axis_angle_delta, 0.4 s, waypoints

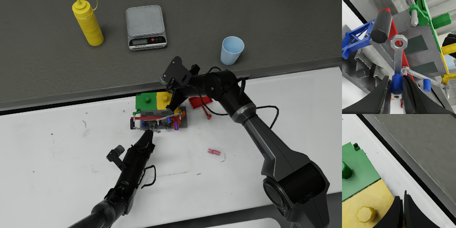R 501 -46 175, 43 48 -76, 78 -62 5, 0. L 380 44 111, 87 -43 -24, 0 -49 87, 10. Camera 161 1 794, 38 -5 -92, -14 -99 0

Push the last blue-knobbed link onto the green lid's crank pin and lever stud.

right position: -1.6 0.5 -1.5; rotation: 0.11 0.97 0.20 5.1
left position: 0.4 0.0 1.4; rotation: -0.31 -0.93 0.20 3.4; gripper: 0.0
